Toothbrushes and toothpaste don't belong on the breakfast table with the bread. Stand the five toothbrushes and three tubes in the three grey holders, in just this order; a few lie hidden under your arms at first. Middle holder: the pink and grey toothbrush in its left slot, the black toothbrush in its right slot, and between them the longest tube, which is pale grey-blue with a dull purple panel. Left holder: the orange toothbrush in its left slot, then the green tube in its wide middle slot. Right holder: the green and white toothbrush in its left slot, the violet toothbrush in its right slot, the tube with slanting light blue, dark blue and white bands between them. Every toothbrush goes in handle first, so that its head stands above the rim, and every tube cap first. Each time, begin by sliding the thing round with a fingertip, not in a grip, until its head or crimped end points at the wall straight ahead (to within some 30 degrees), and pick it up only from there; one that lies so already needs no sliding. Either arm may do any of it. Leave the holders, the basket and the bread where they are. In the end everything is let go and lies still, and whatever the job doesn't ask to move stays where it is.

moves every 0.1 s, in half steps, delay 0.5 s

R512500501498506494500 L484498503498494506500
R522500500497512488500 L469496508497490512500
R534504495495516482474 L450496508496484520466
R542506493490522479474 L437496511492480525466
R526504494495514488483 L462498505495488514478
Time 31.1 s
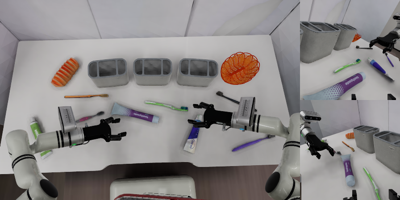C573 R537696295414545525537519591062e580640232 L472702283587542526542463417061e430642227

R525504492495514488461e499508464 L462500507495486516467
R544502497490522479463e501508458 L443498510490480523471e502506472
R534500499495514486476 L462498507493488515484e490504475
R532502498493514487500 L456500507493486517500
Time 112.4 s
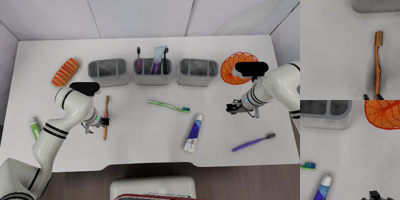C573 R575696295499600501600501502000e595621247 L449714288500600500600500503020e426635240

hold
hold
hold
L503510512
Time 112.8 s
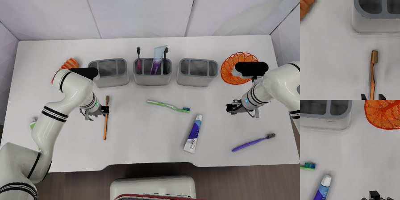C573 R575696295499600501600501502000e595621247 L449708296500600500600500506026e428630248

L508520523
L517532539498500498500
L522540546
L521536538500498498500
L518534527
L511526513
L510516505
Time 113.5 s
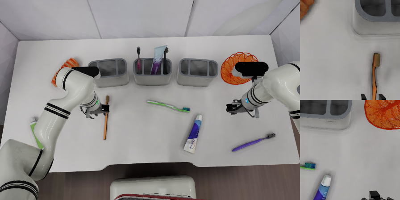C573 R575696295499600501600501502000e595621247 L449711298499600499600501506026e430628250

L508512501500500498487
L506508500500500498487
L506506502500500500478
L506506500500500500484
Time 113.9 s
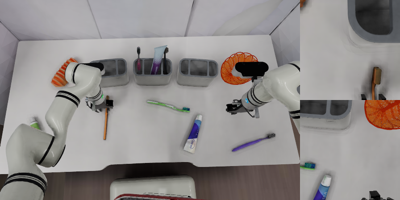C573 R575696295499600501600501502000e595621247 L451719305500600498600501507026e438623257

L506504500500502498492
L506502500500500498492
L504494498500500498492
L504486498
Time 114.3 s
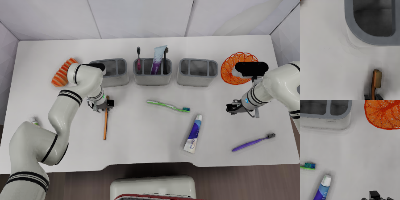C573 R575696295499600501600501502000e595621247 L452721305500600498600500507008e440622258

L500466498
L496452498
L494446500
L494446498
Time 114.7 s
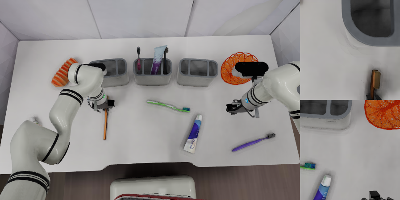C573 R575696295499600501600501502000e595621247 L452721306500600498600500506008e440622258

L496468500
L496492500e486494503
hold
hold
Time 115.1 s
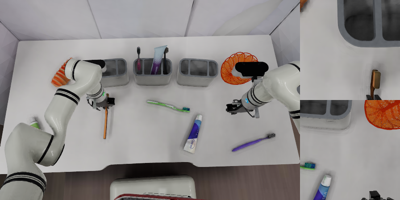C573 R575696295499600501600501502000e595621247 L453713305501600498600499506008e437623257

hold
hold
hold
hold
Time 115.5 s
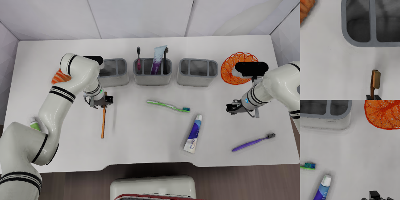C573 R575696295499600501600501502000e595621247 L453708305500600498600500506008e434622257

L500484500510500499492
L500468500518502501492
L494452496526506500492
L492442501534510497492
L488438507536512495492
L485438511534512495492
L483440519534512495492
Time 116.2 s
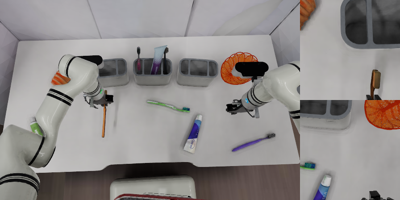C573 R575696295499600501600501502000e595621247 L453705306501600503600499506008e431623255

L484444527534512495492
L483448535536510493492
L483450539535508491492e477518440
L479454544535502489492e487522437
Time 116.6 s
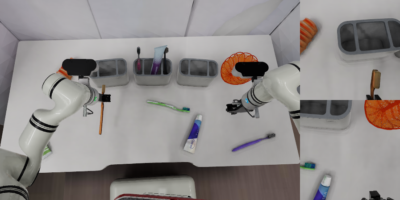C573 R575696295499600501600501502000e595621247 L453691308506595530600495496008e420630243

L483458545537500487492
L486462549535498489492
L482464552535494489492
L484462555537492487492
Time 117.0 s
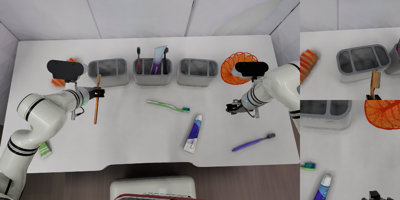C573 R575696295499600501600501502000e595621247 L450679315514584552599493485008e413632232

L480462556535488487492
L481458560535490487492
L483454564537494489492
L482454558533498489492
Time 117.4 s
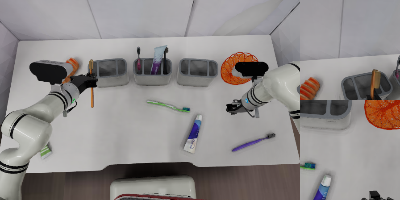C573 R575696295499600501600501502000e595621247 L447670326519566573598490484008e413636221

L486454553531500490492
L490472531518500495492e496498506
L501488510506500498492
L506496502
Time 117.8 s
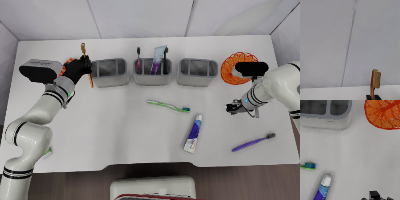C573 R575696295499600501600501502000e595621247 L443663337519546587598486486008e416639215

L506500502
hold
L504498502
hold
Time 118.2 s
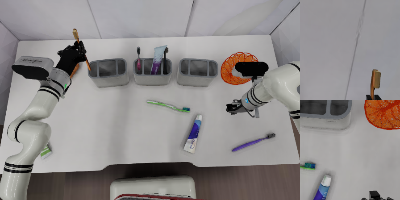C573 R575696295499600501600501502000e595621247 L440656345520530593597484485008e415639216

hold
hold
L502514500
L502530500
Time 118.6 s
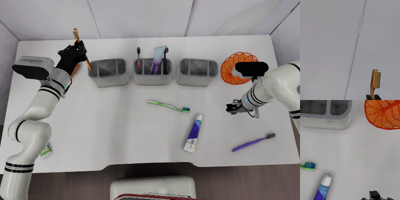C573 R575696295499600501600501502000e595621247 L440656346520530593597483485008e416639216

L502556496
L500570496
L498548496
L496544498
L498558498
L498570496
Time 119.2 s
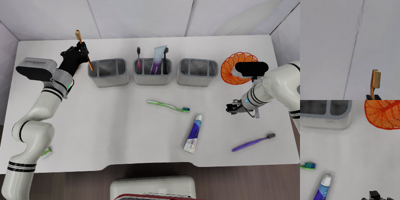C573 R575696295499600501600501502000e595621247 L442661346521529593597483484008e416639216

L496558500
L498560500
L496546500
L496528502
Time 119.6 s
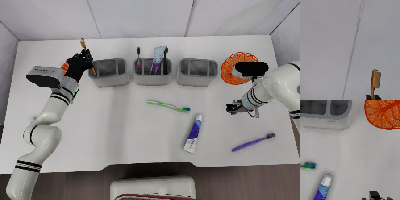C573 R575696295499600501600501502000e595621247 L442672345521529593597483484008e415639216

L496510504502500502519
L498504502500500502519
L498498502500500500515
hold
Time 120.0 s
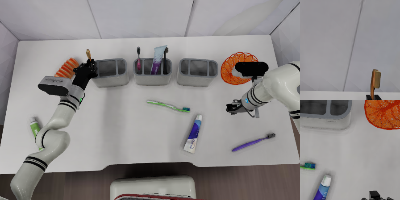C573 R575696295499600501600501502000e595621247 L443687344520530593597483484008e414637220

hold
hold
hold
L497490484
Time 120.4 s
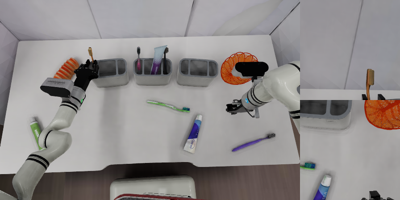C573 R575696295499600501600501502000e595621247 L442688345520530593597483484025e414637222

L494480470
L482470449
L479464435
L481480457
L487502483
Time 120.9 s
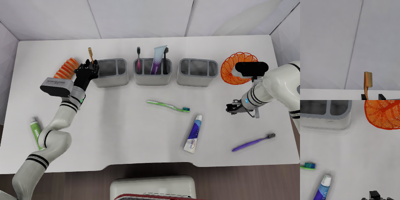C573 R575696295499600501600501502000e595621247 L443688344521529593597483484026e414637221

L496504498
hold
hold
hold
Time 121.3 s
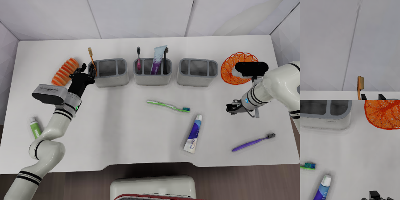C573 R575696295499600501600501502000e595621247 L441680335521529593597483484026e412638210

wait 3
L489500483492500503500
L475502466484500505500
L464508449478498506483
L457514439473498508483
L464514445476498506489
L462514445476500506489
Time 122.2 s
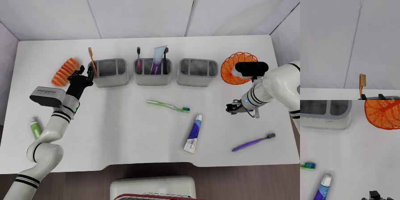C573 R575696295499600501600501502000e595621247 L440680333520531593597483484026e412637206

L457516441473500508491
L458512445475500508500e479482482
L461514443475500508500
L461516439472498506500
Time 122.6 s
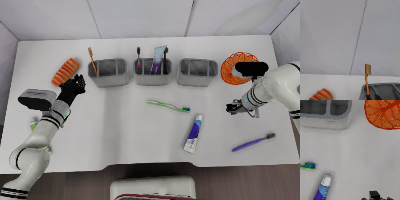C573 R575696295499600501600501502000e595621247 L433681323518546587598485488009e410636199

L460516445477498508500
L460518445477500508500
L459520439472500506500
L459518443474500506500
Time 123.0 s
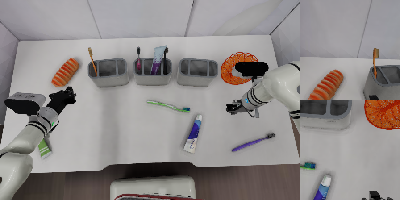C573 R575696295499600501600501502000e595621247 L426683314515560579599487490000e407632195

L462518445476500506500
L459520443474498506500
L460520445474498506500
L460522447474500506500
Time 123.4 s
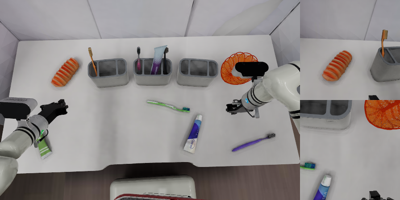C573 R575696295499600501600501502000e595621247 L418687302512574567599490493000e401627194

L460524445474500504500e487486509
L462526445474500504500e491490509
L466528444474498504500
L464528447476500506500
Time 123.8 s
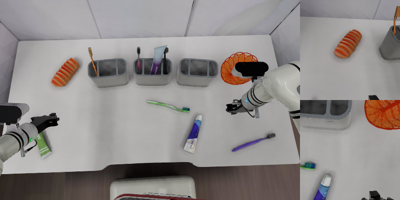C573 R575696295499600501600501502000e595621247 L410692289508586551600493496000e395621195

L462528445476500506500
L464530445474500504500
L464530449474500502500
L469526456480500504500
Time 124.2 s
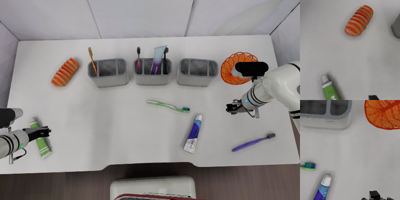C573 R575696295499600501600501502000e595621247 L403697279506593536600495498000e393618196

L477518468484500503500
L482516471486500501500
L484512479490500501500
L486512479490500503500
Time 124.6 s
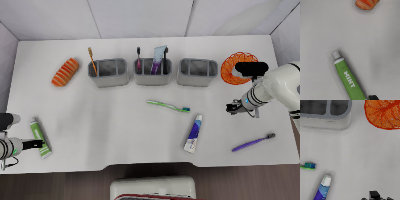C573 R575696295499600501600501502000e595621247 L394704267503599517600498499000e390615200

L489508483492500503500
L491506489
L491506489496500500500
L493506488494500500500
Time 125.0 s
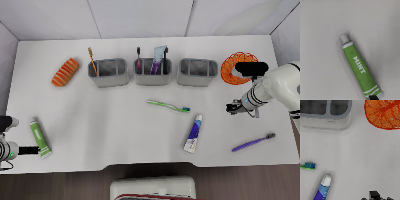C573 R575696295499600501600501502000e595621247 L390707261501600509600499500000e390615202

L495506490
L495504492496500500500
L493506490
L498502494
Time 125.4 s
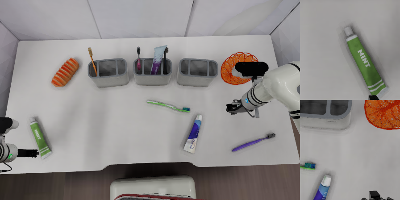C573 R575696295499600501600501502000e595621247 L388709258500600504600500500000e390615203

hold
Le504508504
Le504508504
L504502498
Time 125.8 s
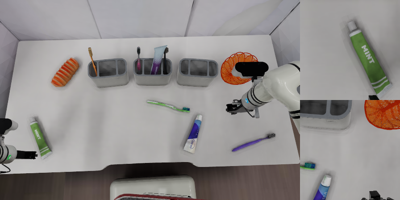C573 R575696295499600501600501502000e595621247 L387710256500600501600500500000e390615204

hold
hold
hold
L494518500498500500500
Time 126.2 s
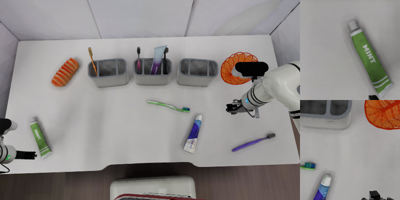C573 R575696295499600501600501502000e595621247 L387710256500600501600500500000e390615204

L490536501
L494542502
L498542506
L504530506
L511516507
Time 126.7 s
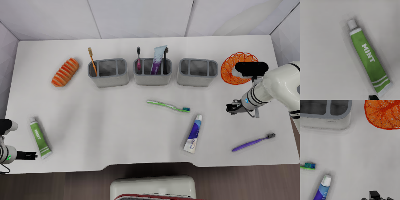C573 R575696295499600501600501502000e595621247 L386712256500600500600500500000e391616204

L519506513
L523502514
L535500517
L539500517
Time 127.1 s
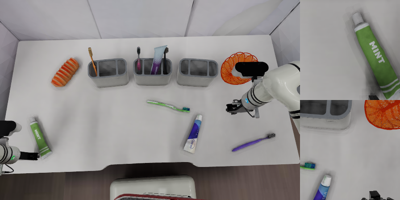C573 R575696295499600501600501502000e595621247 L385720256500600500600500500000e392619206

L548500524
L548500528
L551500536
L549500540
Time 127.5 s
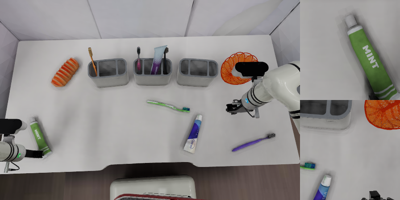C573 R575696295499600501600501502000e595621247 L389720258500600500600500501000e394621208

L544498547
L540498549e528518546
L532498552e528516550
L532500554
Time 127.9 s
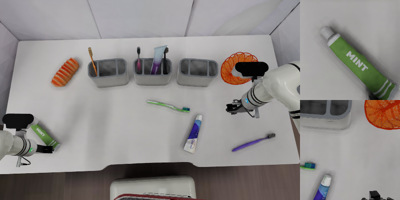C573 R575696295499600501600501502000e595621247 L399720263500600500600500501000e396624213

L524498556
L521498559
L513498559
L511498561
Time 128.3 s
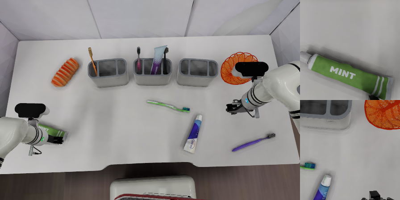C573 R575696295499600501600501502000e595621247 L406720271500600500600500500000e400626220

L505496562
L503496562
L495496561
L493496561506500502500
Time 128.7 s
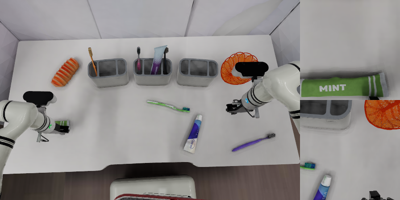C573 R575696295499600501600501502000e595621247 L410720283500600499600500500000e405626232

L487496559512500503500
L482498556514502505500
L472498548515500507500
L468496549517500507500
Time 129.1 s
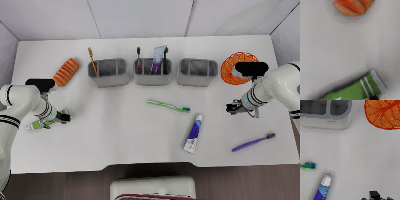C573 R575696295499600501600501502000e595621247 L409720294500600499600500500000e409623243

L463498541517500509500
L457498537517500509500
L460496527515500507500
L463492521513498507500
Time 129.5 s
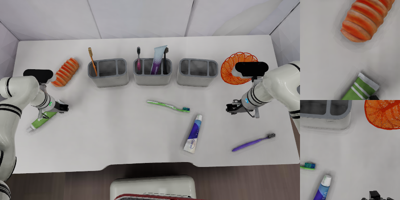C573 R575696295499600501600501502000e595621247 L406720304497600507600503500000e412621248

L478476500508500505514
L486460481502500504508
L478448454496510504538
L473440440494520506532e453498439
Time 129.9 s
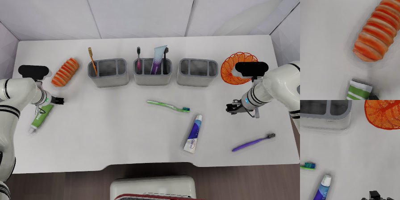C573 R575696295499600501600501502000e595621247 L398719313491598520600509500000e411621246

L469444436493524509534e457494443
L469450438493526509517
L479472463494514504508
L485490485
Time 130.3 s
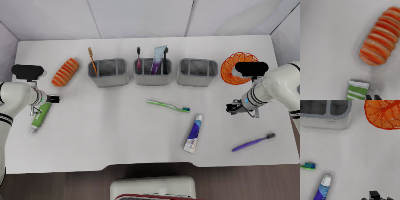C573 R575696295499600501600501502000e595621247 L397713312490597524599510499013e406621240

L496498498
hold
hold
L493508511
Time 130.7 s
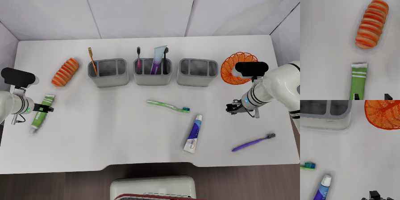C573 R575696295499600501600501502000e595621247 L392702300489597521597515481051e398619231

L490518523498504502500
L493532537496506502500
L494538549496506500500
L499540542498506500500
L503540536498504500500
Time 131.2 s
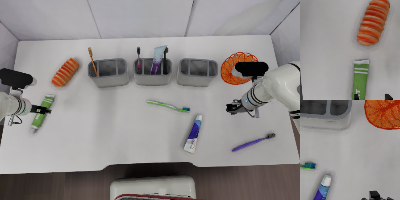C573 R575696295499600501600501502000e595621247 L392702300489597521597515481051e398619231

L507542517
L509536511
L508528503
L506520502
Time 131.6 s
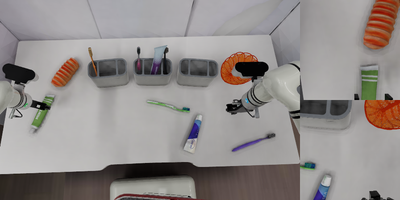C573 R575696295499600501600501502000e595621247 L388709307488598518596516477051e402618240

L506512504502500500480
L506510502502500500480
L502506500500500500460
L502504496498500500466
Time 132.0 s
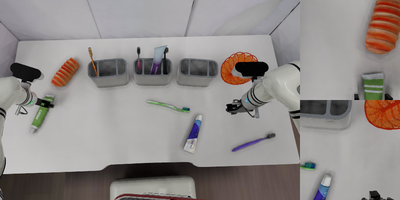C573 R575696295499600501600501502000e595621247 L388717310488598517596516476051e408618247

L504504498498500500469
L504504498500500500470
L504502500500502498470
L502494498
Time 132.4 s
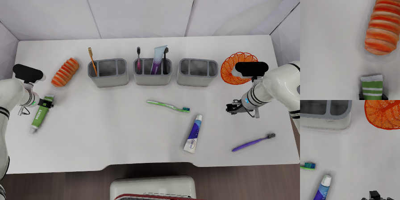C573 R575696295499600501600501502000e595621247 L388719310488598518596516476033e410619247

L500484498
L496462500
L492448501
L490440501
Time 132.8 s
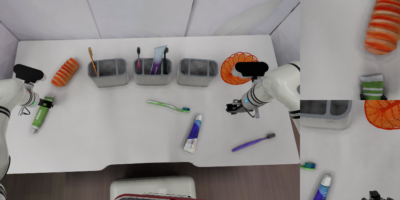C573 R575696295499600501600501502000e595621247 L388719310488598518595516475030e410619247

L490440497
L490464501
L490488501
L494498500
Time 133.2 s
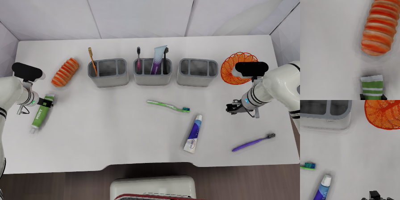C573 R575696295499600501600501502000e595621247 L390714310490598517596515475030e408618246

L496496502
L496496502
hold
hold
